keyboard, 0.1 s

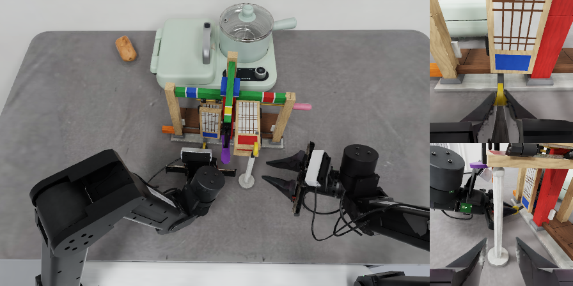R 123 610 267, -90 27 33, 34 -1 94, 34. L -31 676 357, 7 34 94, 100 0 -7, 6. Camera 702, 0 87 49, 100 0 0

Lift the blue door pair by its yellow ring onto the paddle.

L> r1 s2 x6
